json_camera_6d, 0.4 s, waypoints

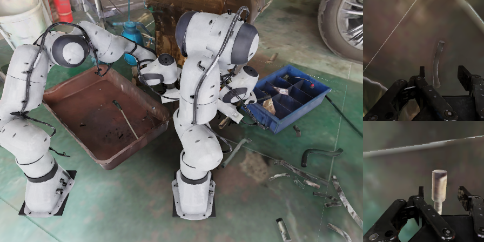R 220 -3 1278, -17 57 80, -80 -56 23, 56. L -52 -118 1398, 4 44 90, -97 24 -7, 54. Camera 991, 0 -68 -74
{"right": {"position": [0.220, -0.003, 1.278], "rotation": [-0.582, 0.600, -0.549, -0.795, -0.560, 0.231], "gripper": 0.056}, "left": {"position": [-0.052, -0.118, 1.398], "rotation": [0.246, 0.868, -0.432, -0.968, 0.238, -0.073], "gripper": 0.054}}

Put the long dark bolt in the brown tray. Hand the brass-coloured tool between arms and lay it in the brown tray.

{"right": {"position": [0.217, 0.009, 1.298], "rotation": [-0.579, 0.601, -0.550, -0.797, -0.558, 0.230], "gripper": 0.050}, "left": {"position": [-0.049, -0.110, 1.419], "rotation": [0.246, 0.872, -0.423, -0.968, 0.239, -0.072], "gripper": 0.041}}
